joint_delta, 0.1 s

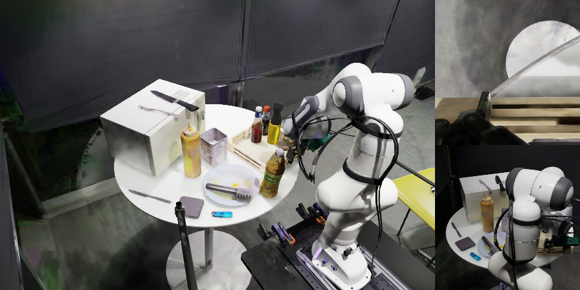R joints -24 3 1 -148 2 154 -36, 425 -173 24, 5 2 -100, -21 98 0, 89. Camera -372 732 1031, 67 -39 -63, -50 -86 0

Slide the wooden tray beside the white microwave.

R521523513544489481580500
